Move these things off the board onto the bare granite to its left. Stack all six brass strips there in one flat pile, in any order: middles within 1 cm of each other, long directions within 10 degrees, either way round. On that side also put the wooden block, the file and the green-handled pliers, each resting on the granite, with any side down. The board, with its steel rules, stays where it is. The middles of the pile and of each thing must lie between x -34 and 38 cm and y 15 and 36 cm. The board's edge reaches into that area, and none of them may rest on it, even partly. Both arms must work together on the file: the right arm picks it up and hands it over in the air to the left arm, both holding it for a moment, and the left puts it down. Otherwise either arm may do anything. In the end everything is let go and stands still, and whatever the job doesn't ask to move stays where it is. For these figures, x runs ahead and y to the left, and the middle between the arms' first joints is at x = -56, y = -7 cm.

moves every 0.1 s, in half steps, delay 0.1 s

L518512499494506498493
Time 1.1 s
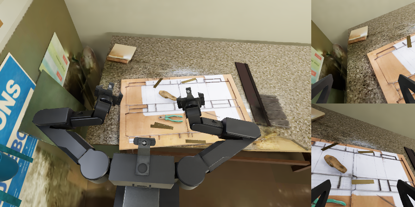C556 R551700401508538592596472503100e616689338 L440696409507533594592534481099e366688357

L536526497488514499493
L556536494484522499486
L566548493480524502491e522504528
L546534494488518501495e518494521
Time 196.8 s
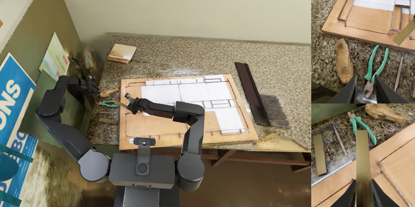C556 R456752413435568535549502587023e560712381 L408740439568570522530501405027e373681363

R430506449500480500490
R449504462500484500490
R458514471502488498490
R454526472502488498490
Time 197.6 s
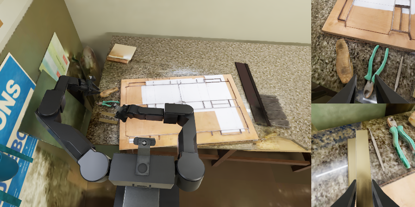C556 R436756399430568521529501596023e546716383 L408740439568570522530501405027e373681363

R473542484500494498490
R470538474496492498490
R479524486
R490522495
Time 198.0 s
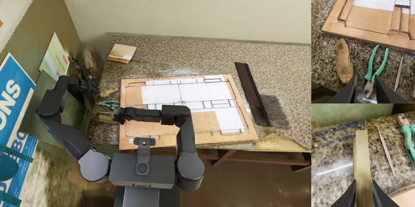C556 R432761396429568518526502597023e543718382 L408740439568570522530501405027e373681363

R494526494500498500490
R491528491
R491526493
R491522493
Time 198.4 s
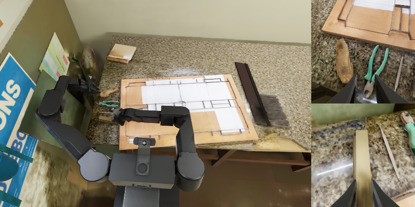C556 R431765396429568518526501597023e542720382 L408740439568570522530501405027e373681363

R491522491
R491520491
R493516492
R494510494
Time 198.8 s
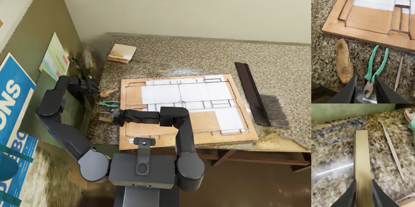C556 R431766395429568518525502597023e541721382 L408740439568570522530501405027e373681363

R496508496
R496508494
R496506494
R496506494
R496506494
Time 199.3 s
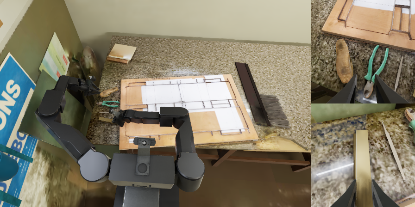C556 R430767395429568518525502597023e541721382 L408740439568570522530501405027e373681363

R498504496
hold
hold
hold
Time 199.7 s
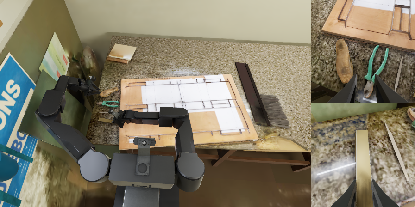C556 R430767395429568517525502597023e541722382 L408740439568570522530501405027e373681363

R500500500500498500517
R500500500500498500517
R502500504500500500513
hold
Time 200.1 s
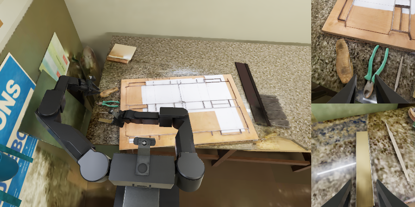C556 R430768395429568517524502597038e541722382 L408740439568570522530501405027e373681363

hold
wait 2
R504474502
R506448502
R518414503
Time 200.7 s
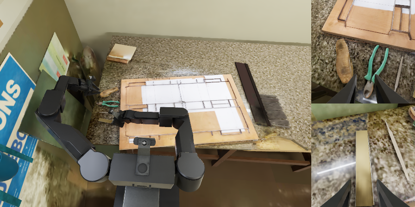C556 R431766394430570516525502597038e542719382 L408740439568570522530501405027e373681363

R533390505
R557402512
R565420513
R542452505
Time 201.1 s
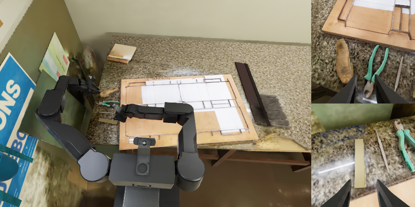C556 R439750397429569517525502597038e549712383 L408740439568570522530501405027e373681363

R516474499
R502488494
R499490492
R498490494
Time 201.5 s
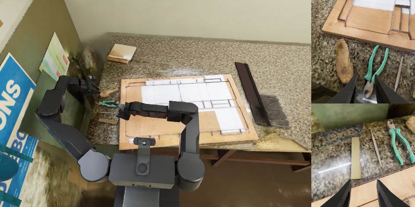C556 R442748397429568518525501597038e553710382 L408740439568570522530501405027e373681363

R498490494
R500490496
R500492498
R500496500
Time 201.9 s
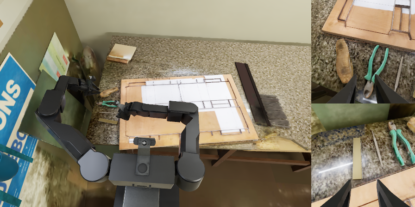C556 R441747396429568517524501597038e553710382 L408740439568570522530501405027e373681363

hold
hold
hold
hold
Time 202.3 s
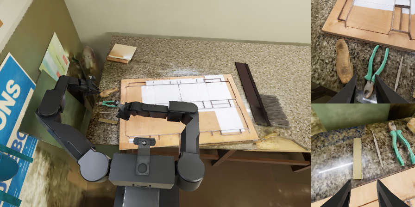C556 R441747397429568517524501597038e553710383 L408740439568570522530501405027e373681363

hold
hold
hold
hold
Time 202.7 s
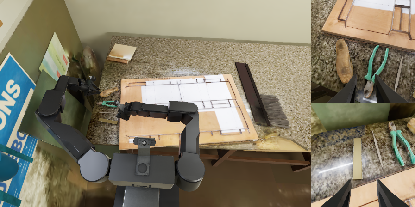C556 R441747397429568517524501597038e553710383 L408740439568570522530501405027e373681363

hold
hold
hold
hold
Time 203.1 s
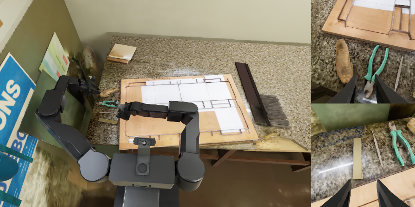C556 R441747397429568517524501597038e553710383 L408740439568570522530501405027e373681363

done
